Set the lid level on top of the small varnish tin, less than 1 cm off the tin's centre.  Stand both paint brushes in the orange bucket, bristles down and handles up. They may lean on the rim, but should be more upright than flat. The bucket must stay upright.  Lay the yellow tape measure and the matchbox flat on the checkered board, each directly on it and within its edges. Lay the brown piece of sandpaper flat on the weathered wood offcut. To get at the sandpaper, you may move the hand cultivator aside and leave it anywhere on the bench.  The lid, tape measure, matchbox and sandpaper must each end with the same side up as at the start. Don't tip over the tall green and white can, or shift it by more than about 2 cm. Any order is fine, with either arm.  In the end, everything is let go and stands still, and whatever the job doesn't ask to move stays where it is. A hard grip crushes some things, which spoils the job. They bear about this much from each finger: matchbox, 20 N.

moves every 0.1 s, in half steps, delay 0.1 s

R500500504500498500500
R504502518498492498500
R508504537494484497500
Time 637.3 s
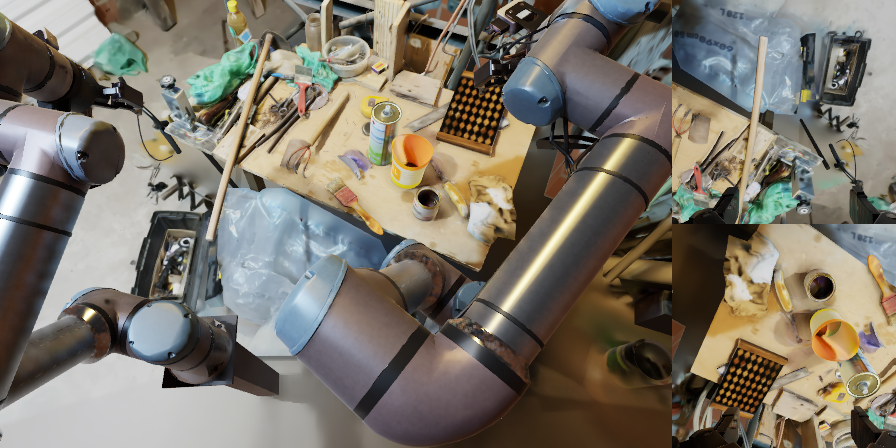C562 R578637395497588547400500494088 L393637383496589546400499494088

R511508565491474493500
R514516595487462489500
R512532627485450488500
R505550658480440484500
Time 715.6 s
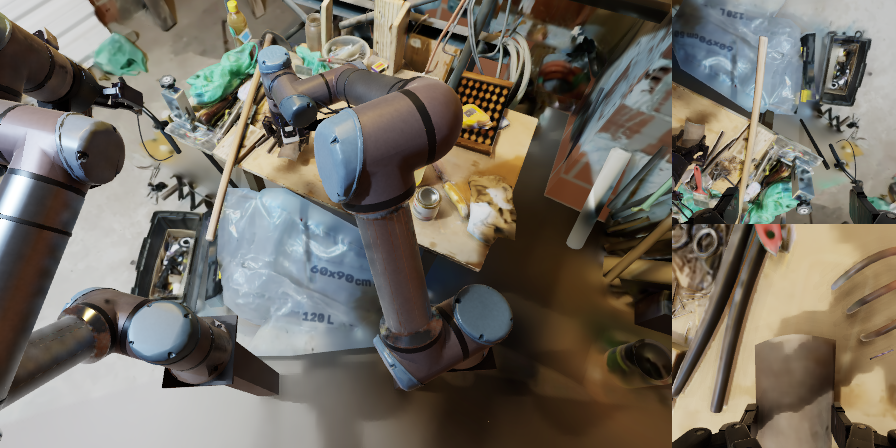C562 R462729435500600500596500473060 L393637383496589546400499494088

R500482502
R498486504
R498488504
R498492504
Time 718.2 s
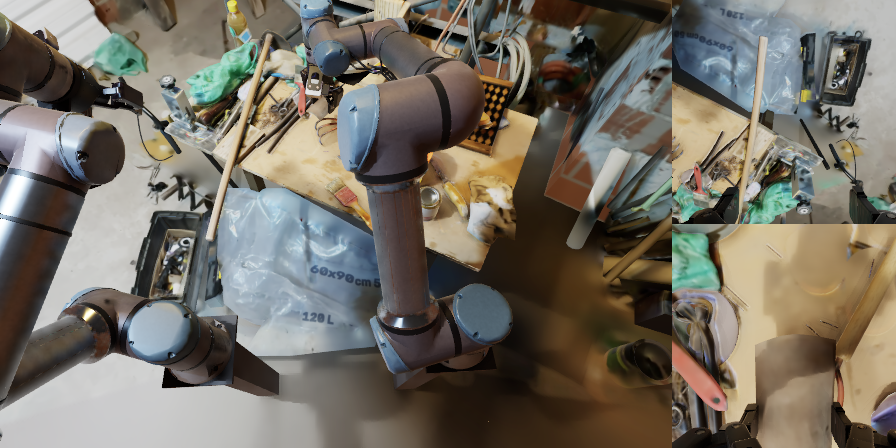C562 R492714467500600500569500428060 L393637383496589546400499494088

R675434614500570500490
R739414629500592500490
R687432595500570500490
R742416603500588500490
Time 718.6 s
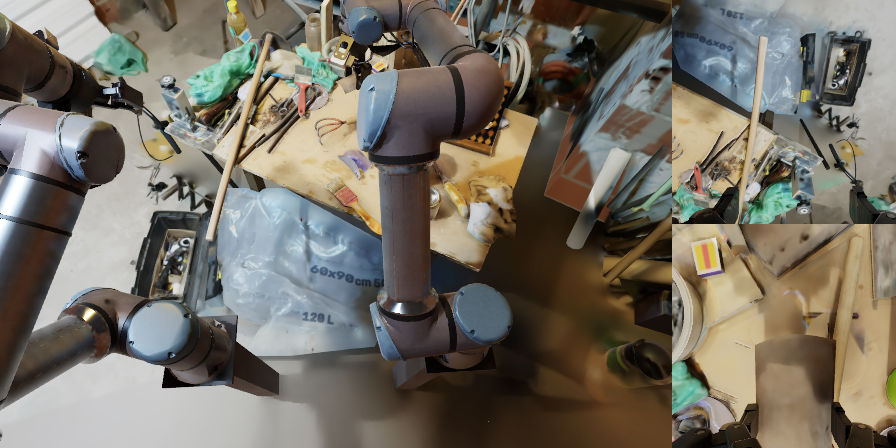C562 R520704484500600500538500408060 L393637383496589546400499494088

R687434573500568500490
R729422574500582500490
R746418564500586500490
R700432547500570500490
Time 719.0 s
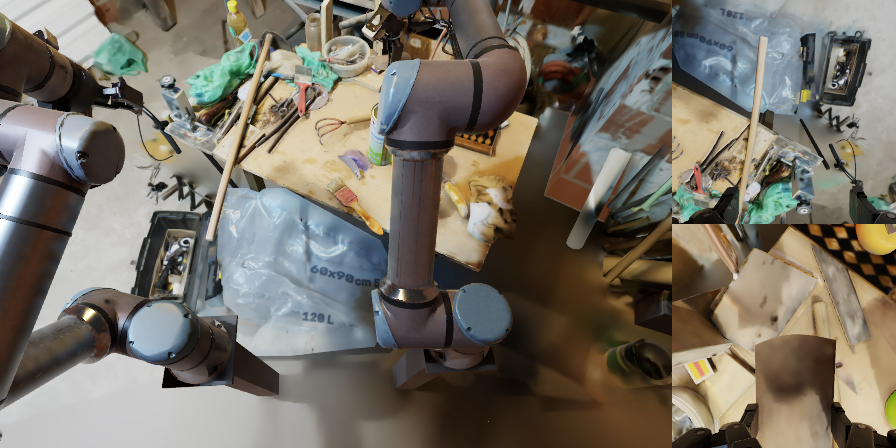C562 R546695493500600500506500400060 L393637383496589546400499494088

R693436536500566500490
R649450522500552500490
R604464515500536500490
R565476509500522500490
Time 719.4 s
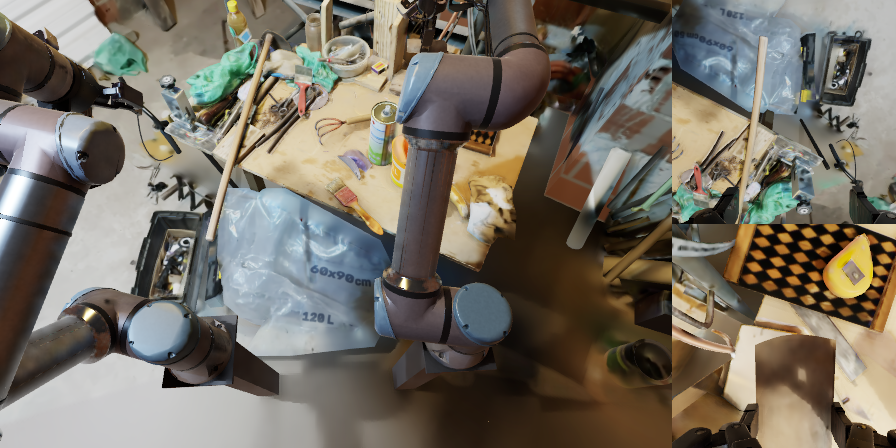C562 R564690496500600499485499401060 L393637383496589546400499494088

R535486504500512500490
R516492502500506500490
R508496501
R504496502
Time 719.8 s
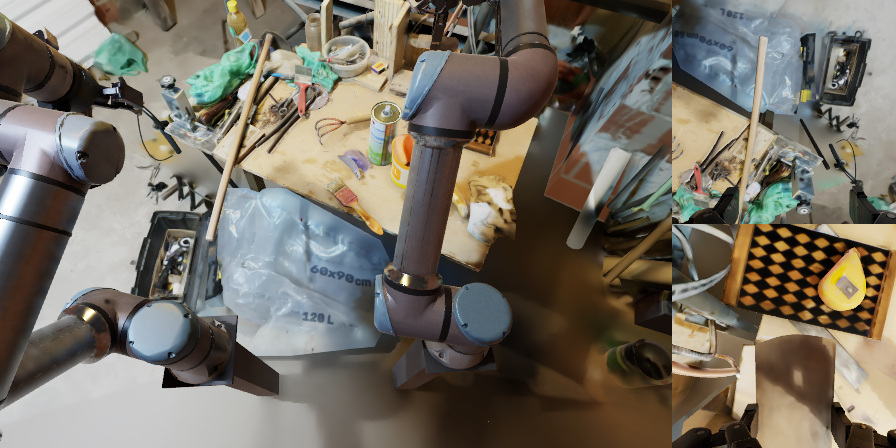C562 R568688497500600499480499402060 L393637383496589546400499494088

hold
hold
hold
R490552517
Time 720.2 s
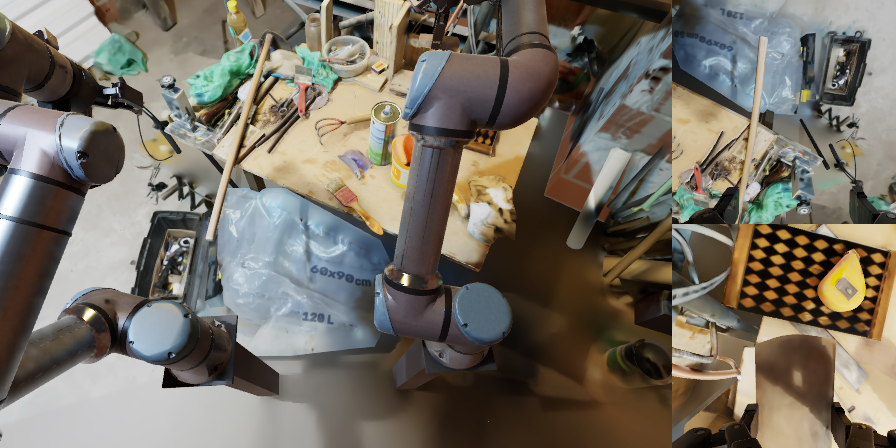C562 R569688497500600499479499402060 L393637383496589546400499494088

R471670551
R450784574
R450764564
R462704544
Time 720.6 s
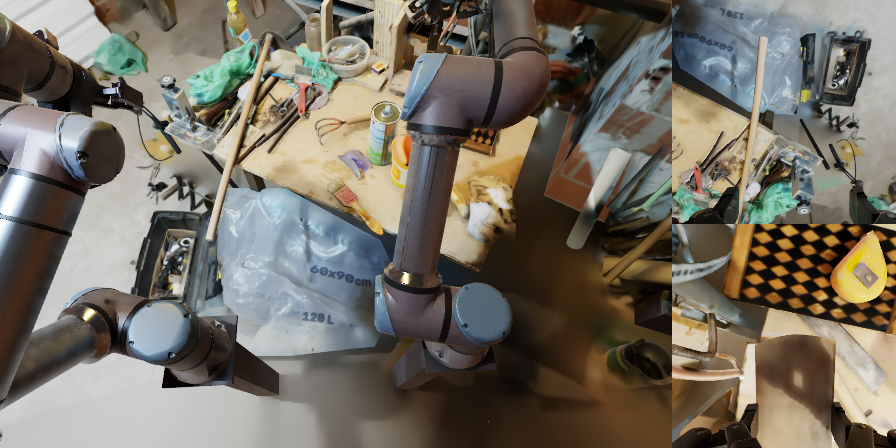C562 R565708503500600500479500402060 L393637383496589546400499494088

R465678530
R476620517
R481584510
R488550503
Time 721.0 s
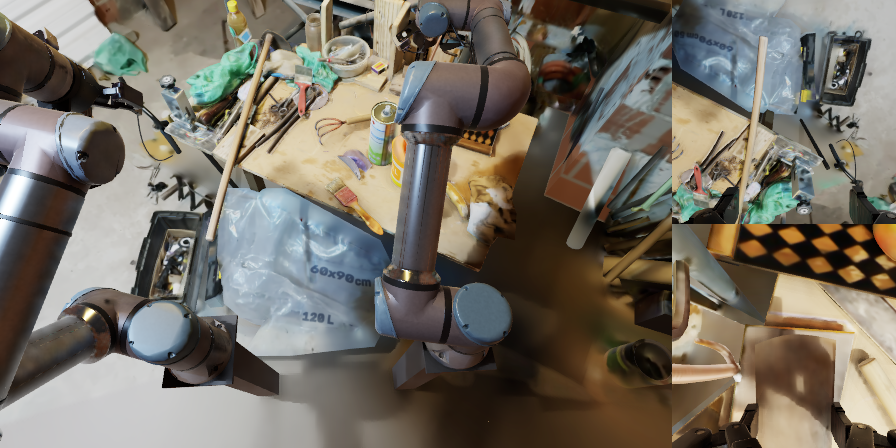C562 R562727507500600500479500402060 L393637383496589546400499494088

R492526501
R496512498
hold
R500494498
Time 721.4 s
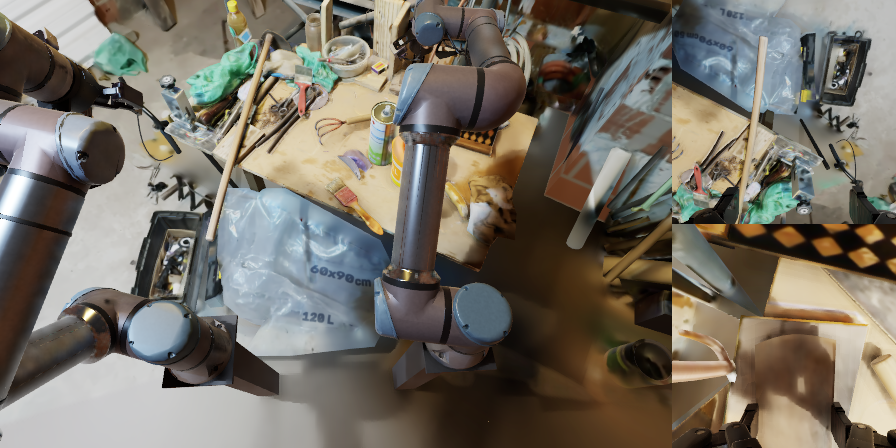C562 R561732507500600499479499402060 L393637383496589546400499494088

R502492498
R502490498
R502490500
R502490500
R502490502
R502494502
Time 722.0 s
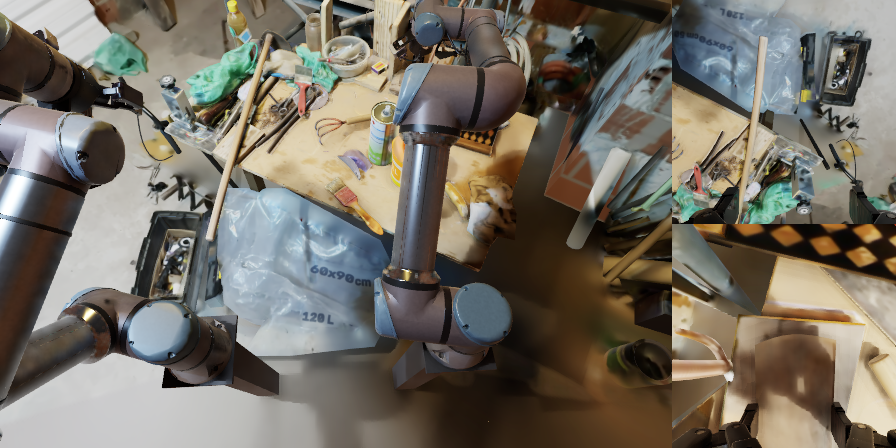C562 R561731507500600499479499402060 L393637383496589546400499494088

R502496502
hold
hold
hold
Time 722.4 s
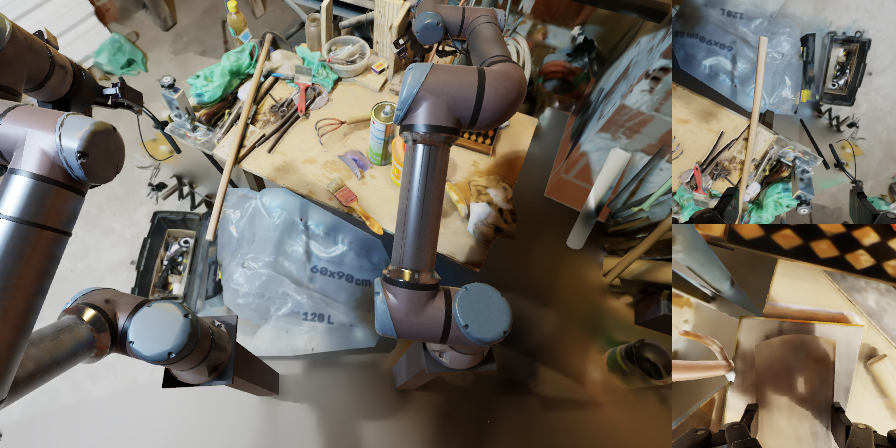C562 R561730507500600500479500402060 L393637383496589546400499494088

hold
R500514502
R500532500500498500490
R500542500
R500542498
R500536496
R500524496
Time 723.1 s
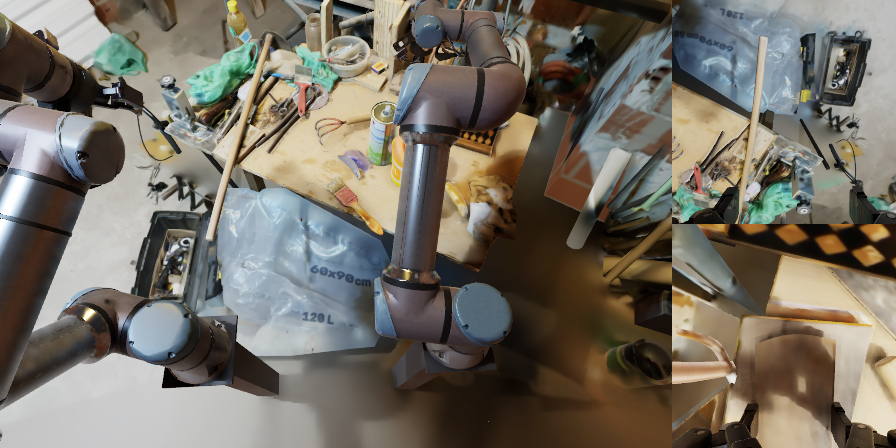C562 R561733508500600500480500402060 L393637383496589546400499494088

R500518496
R500514496
R500512496
R500510496
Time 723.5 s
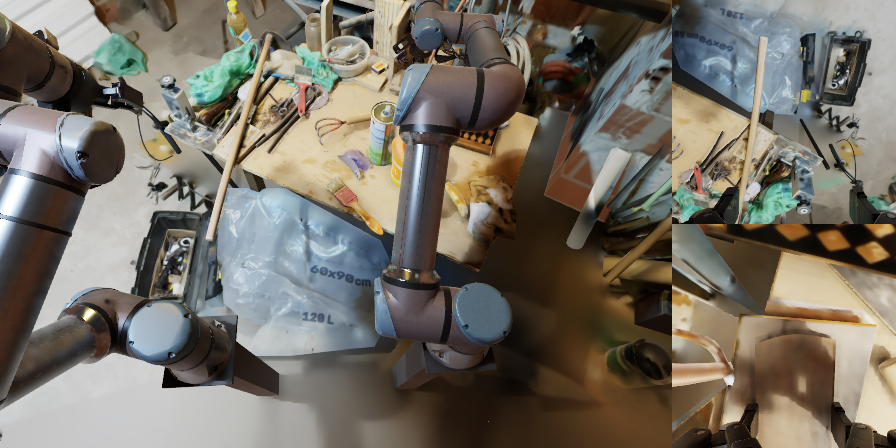C562 R561735507500600500480500402060 L393637383496589546400499494088

R500506496
hold
hold
hold
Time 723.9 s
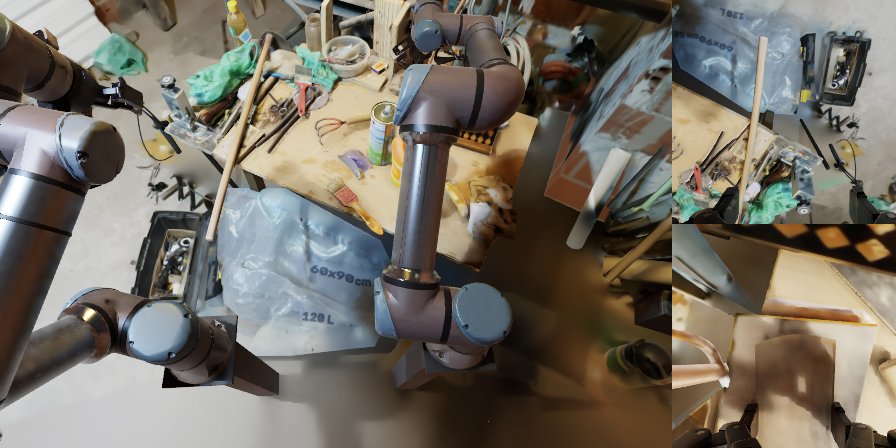C562 R561736507500600499480499402060 L393637383496589546400499494088

hold
hold
R500498500500498500514
R500498500500498500514
R500498500500498500514
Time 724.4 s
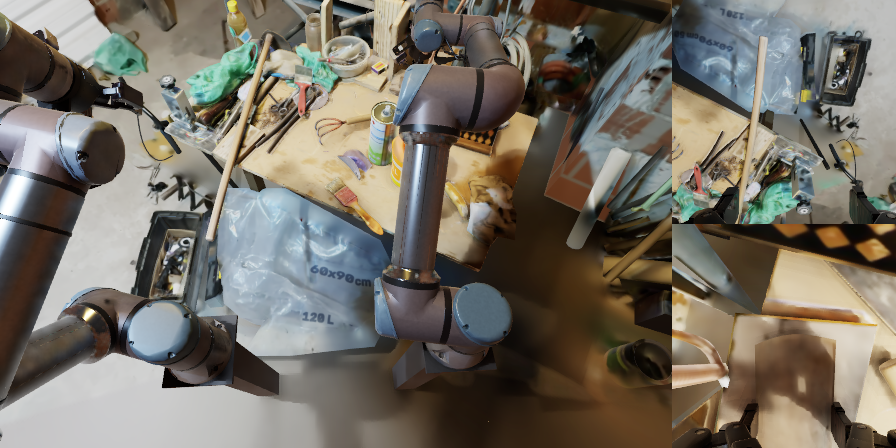C562 R561736507500600499481499402060 L393637383496589546400499494088

R500498500500500500514
R500498500500500500513
hold
hold
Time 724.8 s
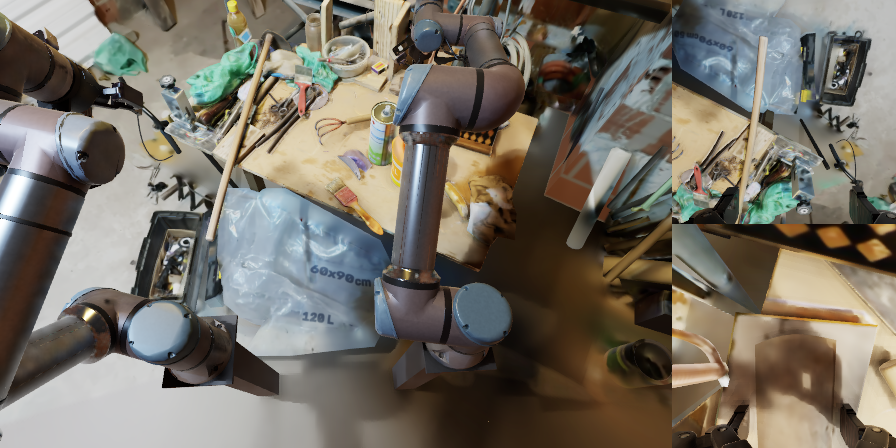C562 R561736507500600499481499402074 L393637383496589546400499494088

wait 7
R500488502
R500478502
R500470500
R500462500
R500458500
R500458500
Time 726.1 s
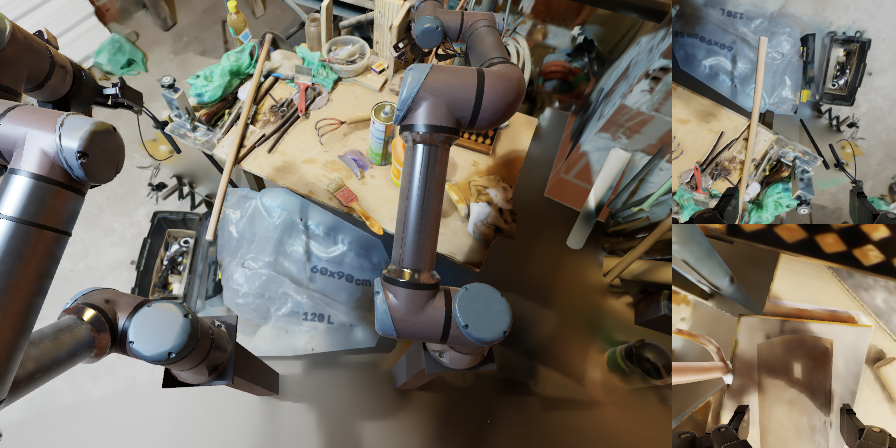C562 R561732507500600499481499402074 L393637383496589546400499494088

R500466500
R500476500
R500486500
R500492500
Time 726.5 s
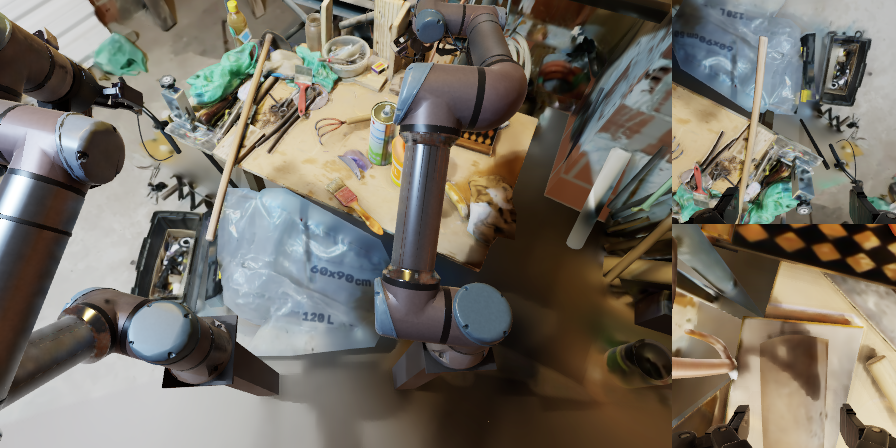C562 R561728507500600499481499402074 L393637383496589546400499494088

hold
hold
hold
R489496491502500498500
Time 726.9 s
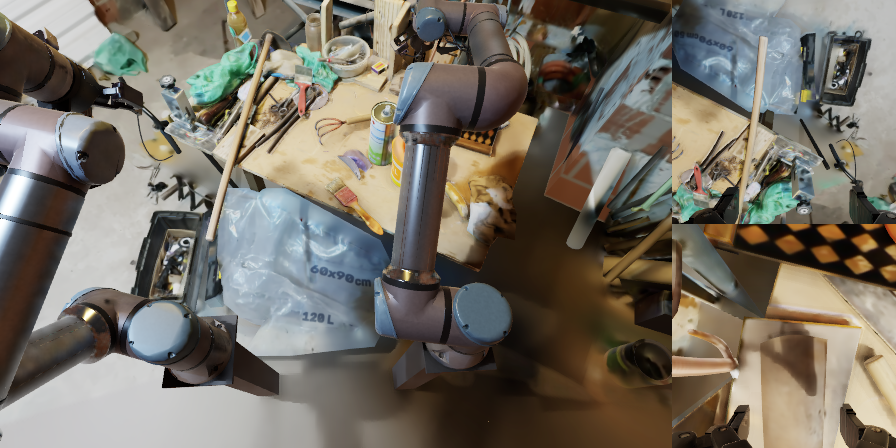C562 R561727507500600499481499402074 L393637383496589546400499494088

R460482468506502495500
R427466433509506491500
R395452399513508489500
R386448377515508486500
R399456384513508489500
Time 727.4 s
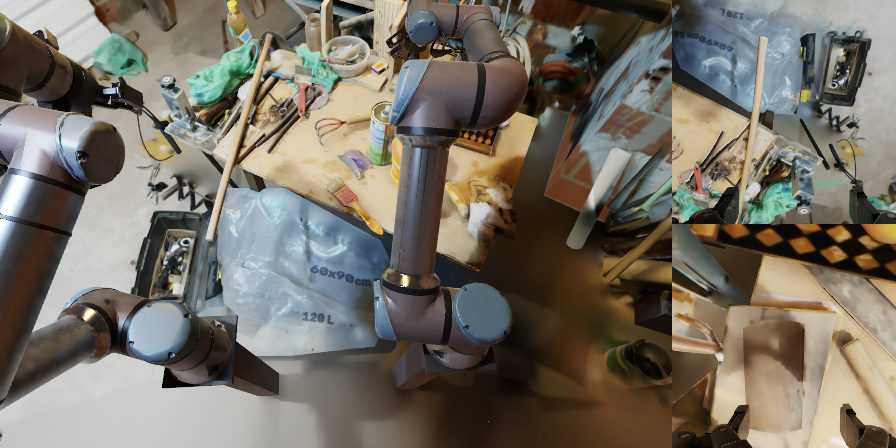C562 R551722497504600504478505403074 L393637383496589546400499494088

R428470413511506491500
R456484444508504495500
R477494468
R488500483
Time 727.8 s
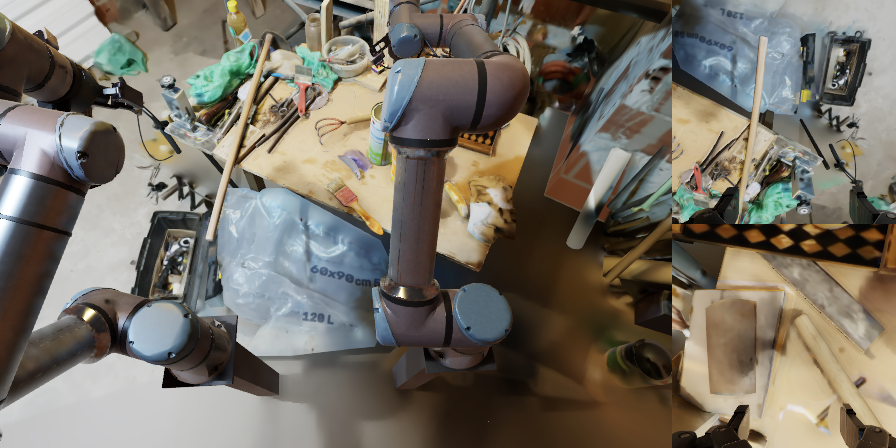C562 R544719489507599508476509403074 L393637383496589546400499494088

R493502491
R495504494
R498504498
hold
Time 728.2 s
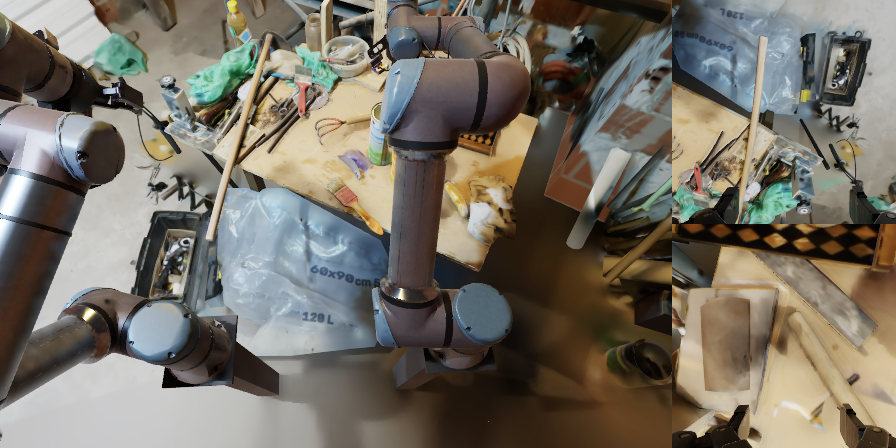C562 R543719488507599508476510403074 L393637383496589546400499494088

hold
R497502506502500498500
R484502520511506491500
R466502540524514483500
R444500558540522476500
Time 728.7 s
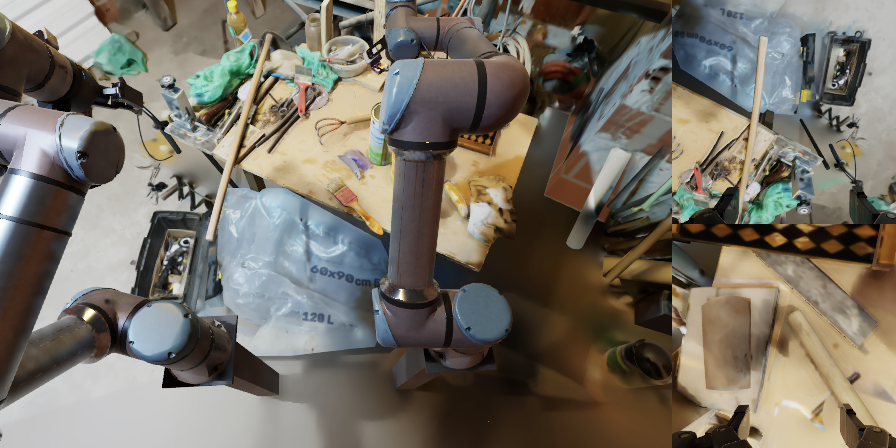C562 R542719490511599513475515404074 L393637383496589546400499494088

R423494571553530472500
R407484572564536473500
R400474565568538479500
R405470552565534485500
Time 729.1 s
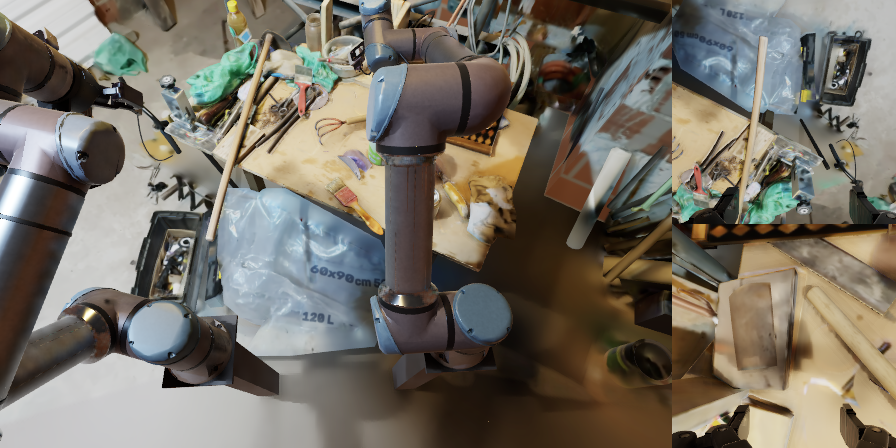C562 R532717499525591533465541415074 L393637383496589546400499494088

R423472536553528490500
R448480522536518494500
R469490511522512498500
R485496506510506499500
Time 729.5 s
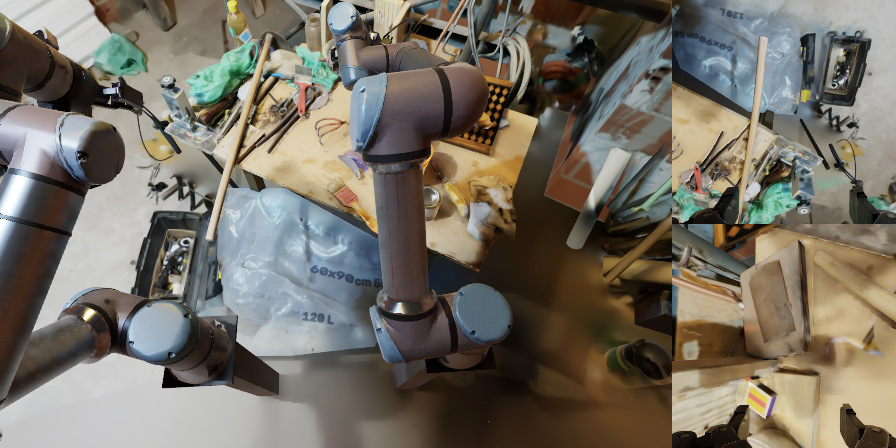C562 R524714502531583547460556427074 L393637383496589546400499494088

R492502503
R498504502
R500504500
hold
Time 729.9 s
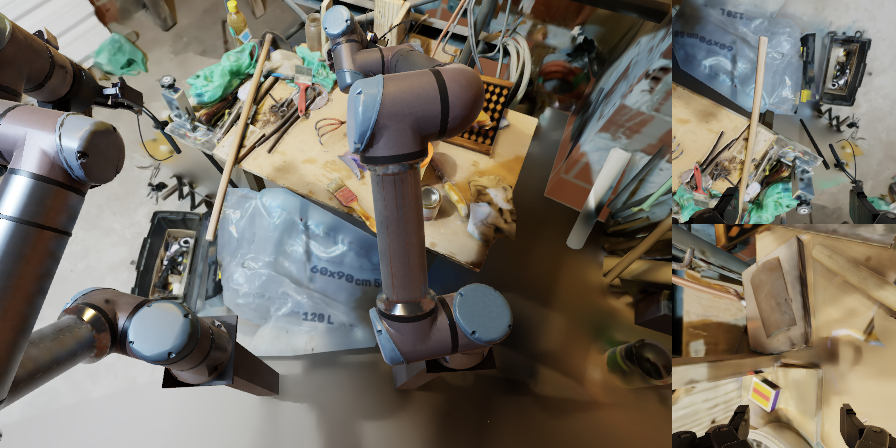C562 R523714502532582547459557429074 L393637383496589546400499494088

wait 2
R504502518502500500500
R517508561508504499500
R532516613514506499500
R551524654520510500500
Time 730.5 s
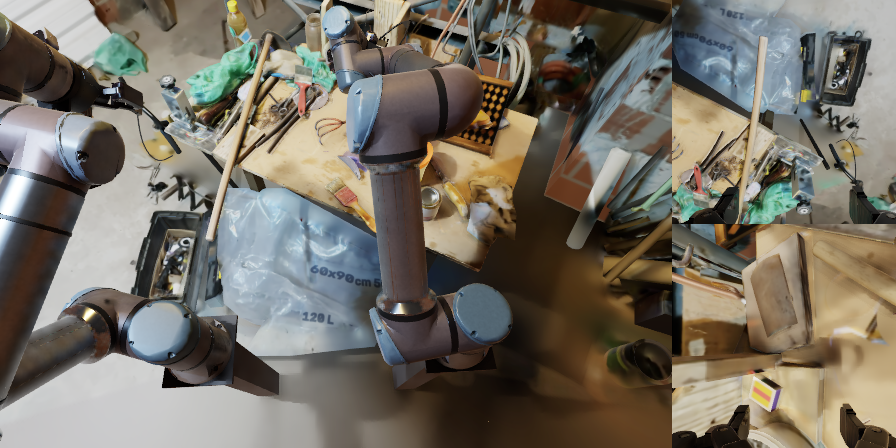C562 R525715508532581549458559430074 L393637383496589546400499494088

R558530669522510500500
R556530645520510500500
R541522602514506499500
R529514563508504499500
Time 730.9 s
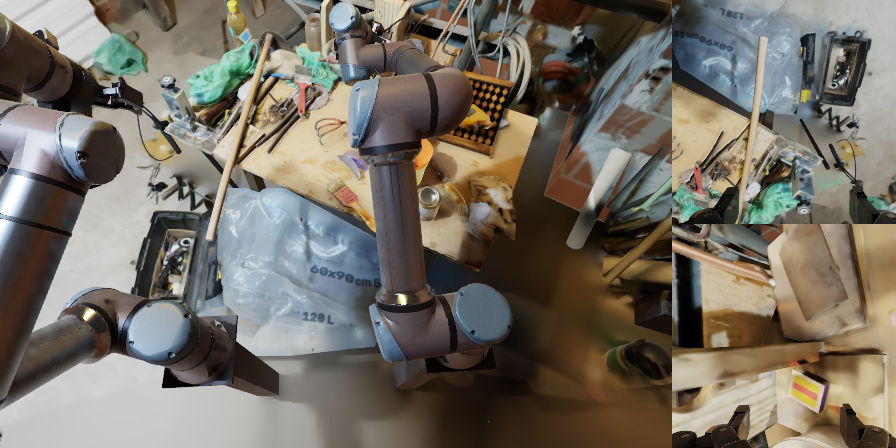C562 R530718525534577554456564437074 L393637383496589546400499494088

R516506533
R510502517
R505500508
R504500504
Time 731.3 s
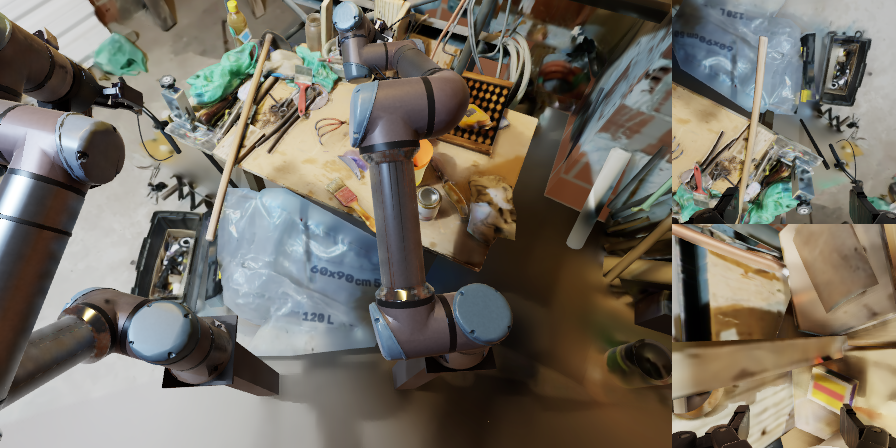C562 R532719529535576555456565438074 L393637383496589546400499494088

hold
hold
hold
hold
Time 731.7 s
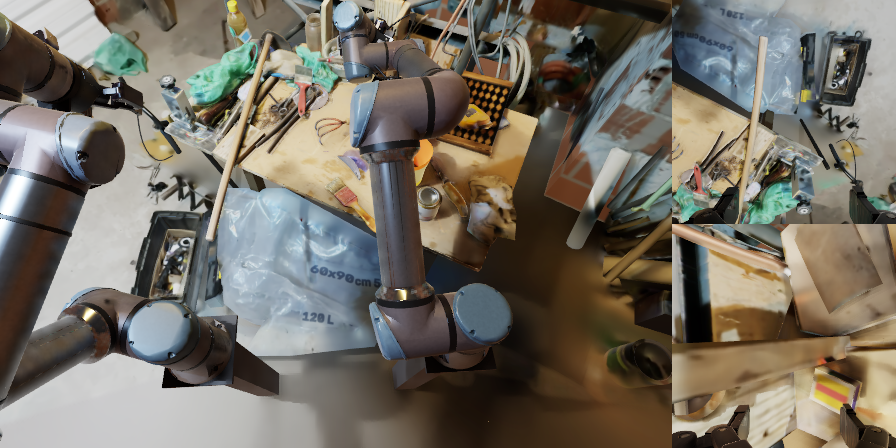C562 R533719529535576555456565438074 L393637383496589546400499494088

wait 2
R502506504500500500460
R509512509500502502460
R514518515500502502460
R516522520
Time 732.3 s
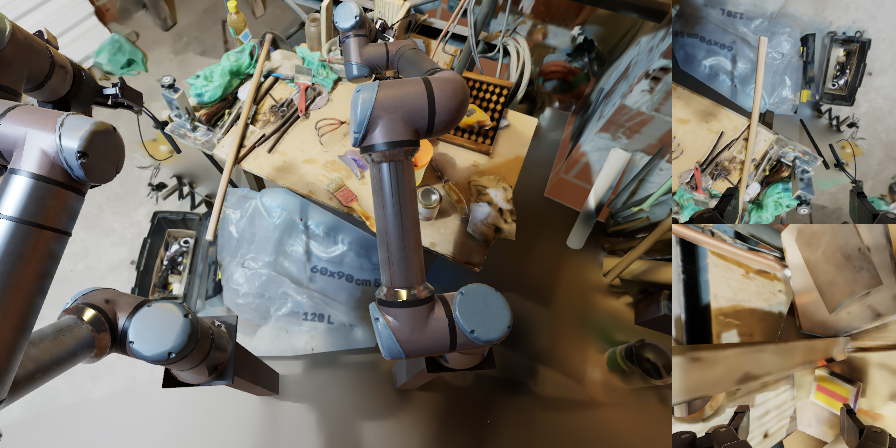C562 R533720529535576555455565438063 L393637383496589546400499494088

R518524522500502502460
R519526524500502502460
R521526524500500502466
R521528524500500502466
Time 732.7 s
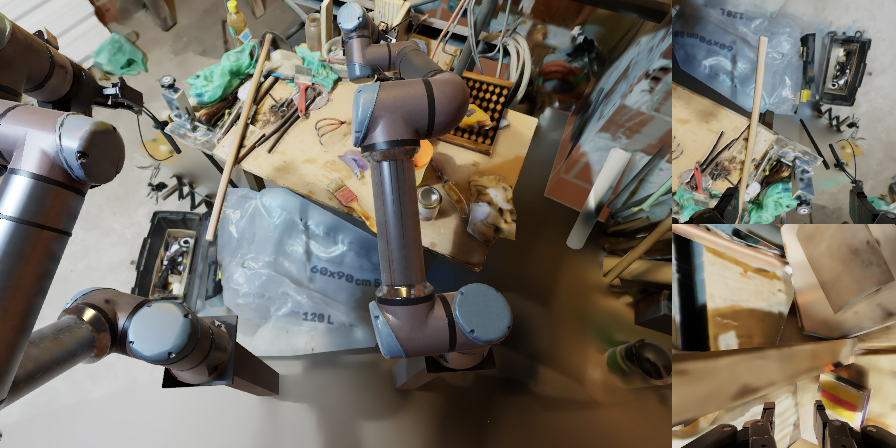C562 R535723532535576554454564439026 L393637383496589546400499494088

R521528524500500500474
R521526524500500500488
R519526524
R519526524
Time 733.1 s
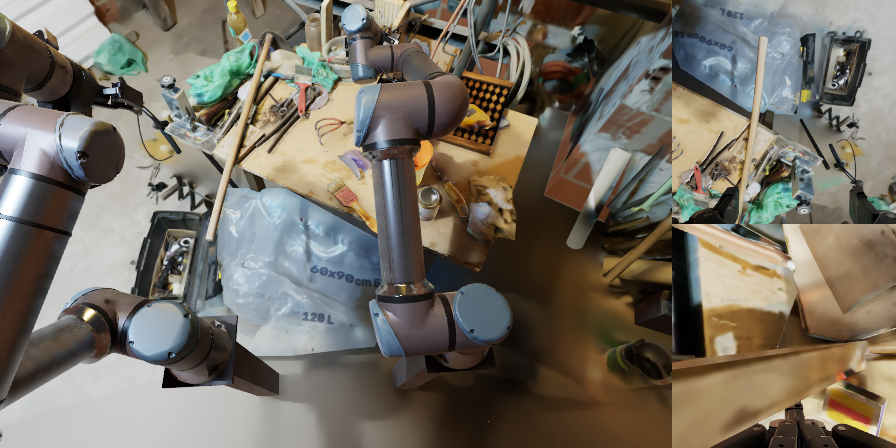C562 R538726535535577554454564438000 L393637383496589546400499494088

R514530519
R509534513
R505532508
R503530506
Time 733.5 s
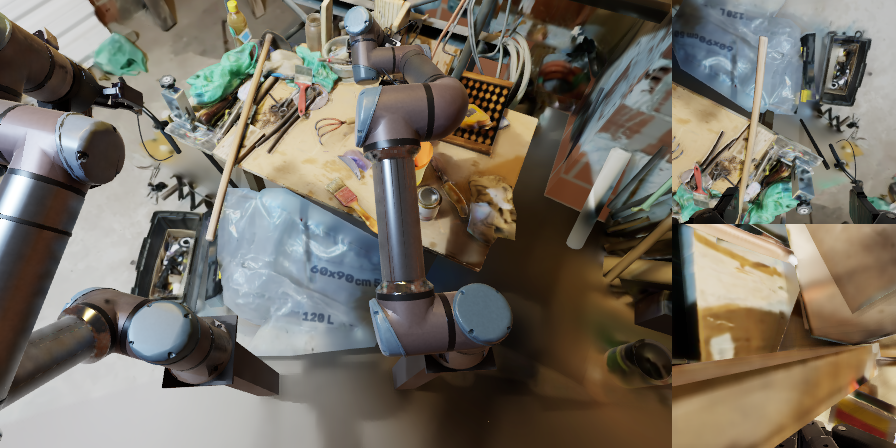C562 R540730537535577554454564438000 L393637383496589546400499494088

R500524502
R498518500
R491510491
R486506481
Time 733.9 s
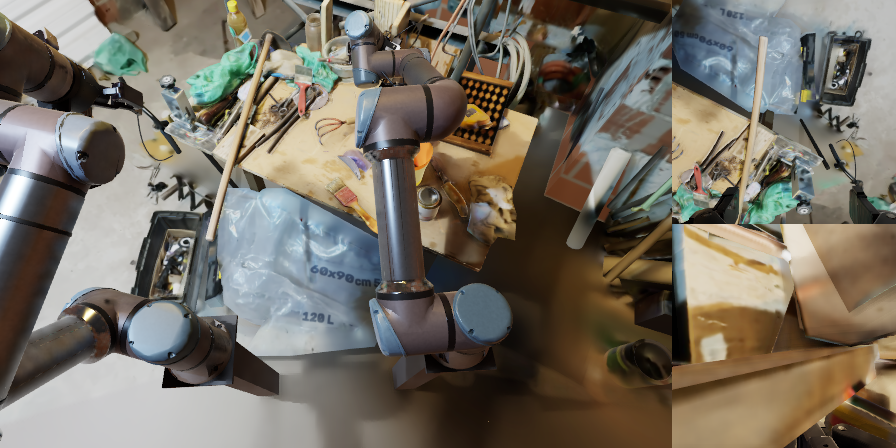C562 R540732537535576554454564439000 L393637383496589546400499494088

R479506474
R475498471
R475496469
R472496467
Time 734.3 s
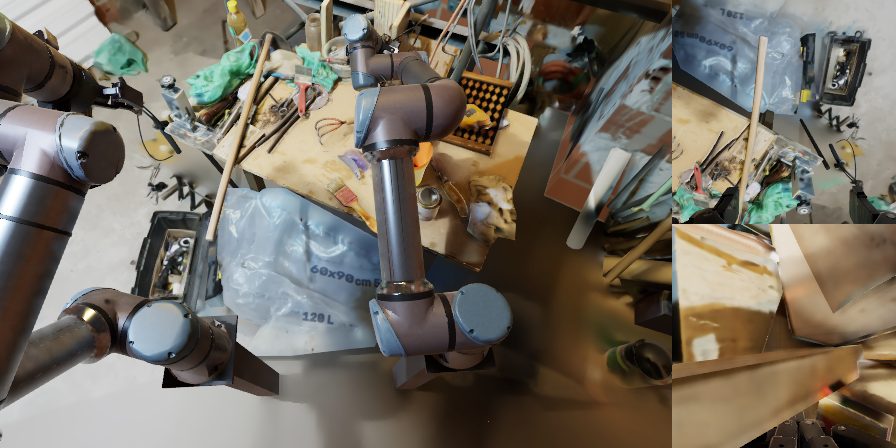C562 R537733533535577554454564438000 L393637383496589546400499494088

R472496467
R472496467
R472496467
R472496467
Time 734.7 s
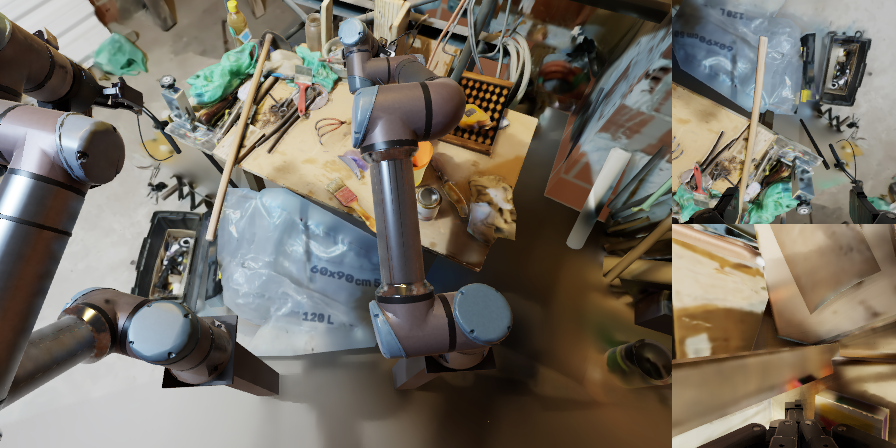C562 R535733530535577554454564438000 L393637383496589546400499494088

R472496465
R472496465
R477496470
R482494478
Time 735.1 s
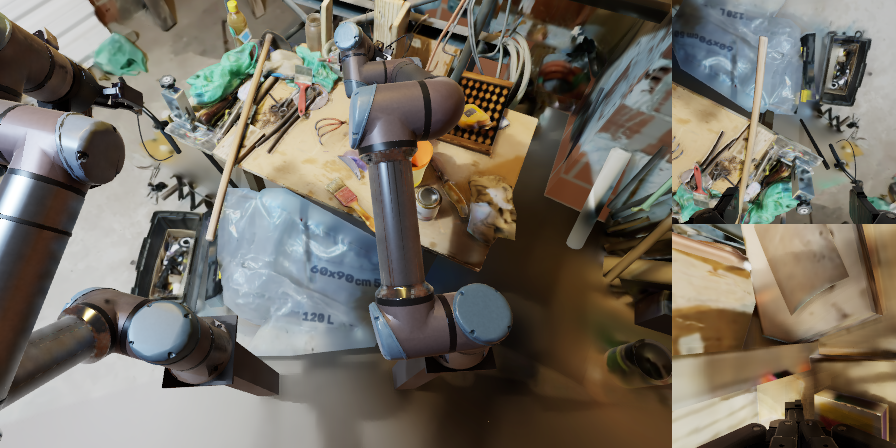C562 R532733526535577554454564438000 L393637383496589546400499494088

R486482485
R491470491
R494468497
R491468489489506507500
